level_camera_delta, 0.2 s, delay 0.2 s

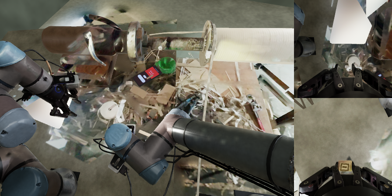R -112 747 122, 1 100 0, -85 1 53, 48. L -330 570 278, 17 98 -3, 14 0 99, 51. Camera 759, -6 87 48, 100 7 0

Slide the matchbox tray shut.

R499499501501500500501 L500500500500500500499
